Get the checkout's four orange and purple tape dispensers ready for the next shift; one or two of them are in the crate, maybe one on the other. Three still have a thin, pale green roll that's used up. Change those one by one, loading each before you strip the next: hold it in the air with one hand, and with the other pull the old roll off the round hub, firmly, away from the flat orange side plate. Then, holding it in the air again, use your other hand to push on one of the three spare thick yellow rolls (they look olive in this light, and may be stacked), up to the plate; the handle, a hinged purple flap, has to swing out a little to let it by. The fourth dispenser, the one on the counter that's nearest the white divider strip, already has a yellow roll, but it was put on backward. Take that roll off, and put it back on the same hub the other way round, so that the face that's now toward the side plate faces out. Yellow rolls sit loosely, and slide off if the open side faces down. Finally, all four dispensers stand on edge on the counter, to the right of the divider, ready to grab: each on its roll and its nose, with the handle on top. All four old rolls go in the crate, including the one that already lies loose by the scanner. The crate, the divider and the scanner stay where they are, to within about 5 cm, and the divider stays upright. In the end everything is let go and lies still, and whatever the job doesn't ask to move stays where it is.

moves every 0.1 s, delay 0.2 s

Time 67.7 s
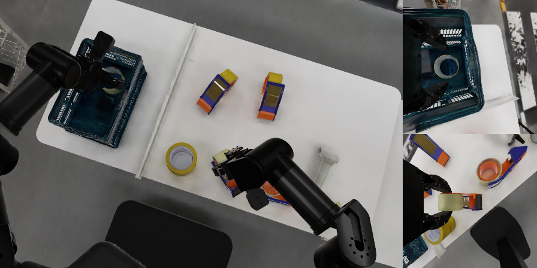C579 R525795286487598516412496453054e577703224 L427802360510595531588507452095e385707280

R495460538502510515490 L513451493502506496500
R495461540502510515490 L524457483504512494500
R491462539502510516490 L538470469505519491500
R488463539501511516490 L548480459505523488500
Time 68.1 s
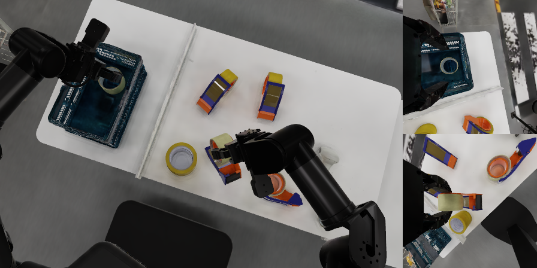C579 R522779299467593519409475466054e578698226 L433781356519593532582503443095e376701278

R479468537500511518490 L549485454506525488500
R473473536500511519490 L549486454506525489500
R465486528499509517490 L549486453506525489500e484504485
R460498521498507516490 L549485453505525488500e488506486
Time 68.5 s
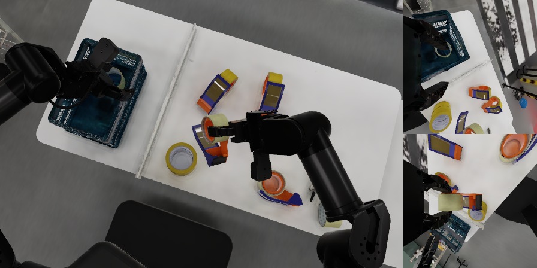C579 R513769311448582524415452479054e575698230 L453774339546584529557497418095e366700272

R456507513498506515490 L548484454505524488500
R457510510498506513490e482526504 L547484456506523488500
R461510507498504511490 L538489462504519490500
R466508508499504510490 L529493469502515493500
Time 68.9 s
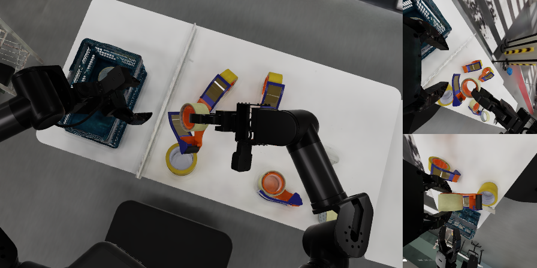C579 R498773315436573525423438487054e570704232 L471768324565574518529497404095e363701269

R483502507500503506490 L514496485502508497500
R494498504 L505499494500503499500
R500495505
R500494505
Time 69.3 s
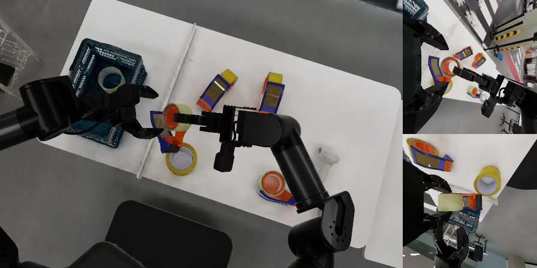C579 R489776316431568526428431490054e566710233 L478766316572569510516497401095e362702268

R500494505
R500496504
R499497503
R499498502
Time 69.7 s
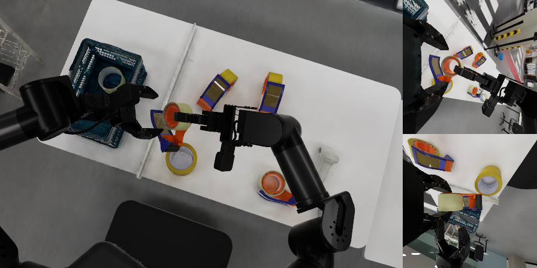C579 R489775317431567527429431490054e566709233 L478766316571569510516497401095e362702268

hold
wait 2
L507509501500499500500
L514518502499498500500
L521526501
